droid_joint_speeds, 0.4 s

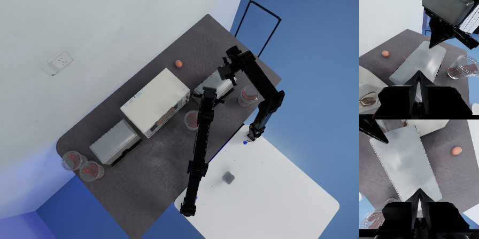R joints -18 100 100 -76 -13 -82, 366 -383 195, 26 16 -95, 88 -44 17, 0. L joints -57 135 132 -29 5 2, 353 -258 205, 38 -74 -56, -88 -47 3, 0. Camera 154 203 1314, 18 -19 -96, -72 -69 0

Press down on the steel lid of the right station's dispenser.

[0.06, 0.00, 0.00, -0.01, 0.07, 0.15, 1.00, -0.02, 0.05, 0.09, -0.04, -0.03, -0.02, 1.00]
